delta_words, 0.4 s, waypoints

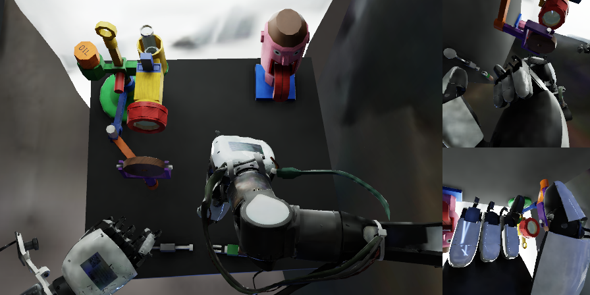R -17 718 204, -77 64 -6, -15 -26 -95, 37, tips 42 98 62, 44 35 68, 24 70 -1, 38 69 -17, 50 68 -32. L -151 780 131, 40 88 26, 70 -47 53, 51, tips 21 -106 78, 21 -27 80, 20 -72 15, 37 -71 4, 53 -69 -8. Camera 854, 0 93 37, 100 0 0

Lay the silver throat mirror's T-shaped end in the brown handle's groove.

R right 13 down 67 near 50 tipnear 17 cw 8 tipright 13 open 8t500500500i500500500m500500500 L right 7 down 1 near 16 tipnear 16 ccw 13 tipright 9 close 3t500500500i500500500
